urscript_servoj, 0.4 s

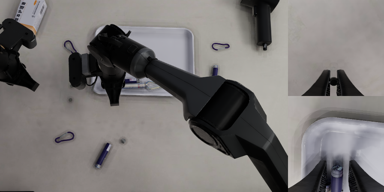R joints 50 141 -113 -3 67 -44, 322 79 20, 4 3 -100, 99 9 4, 23. L joints 2 102 -54 -8 43 40, 314 295 66, 11 -9 -99, -55 -84 1, 7. Camera -6 11 856, 33 -1 -94, 1 -100 1
servoj([0.8678, 2.4599, -1.9797, -0.0441, 1.1705, -0.7624]) # right
rq_move(195) # right
servoj([0.0321, 1.7771, -0.9377, -0.1361, 0.7454, 0.7019]) # left
rq_move(237) # left

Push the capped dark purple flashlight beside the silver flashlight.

servoj([0.8658, 2.4766, -2.0005, -0.0441, 1.1814, -0.7609]) # right
rq_move(197) # right
rq_move(249) # left
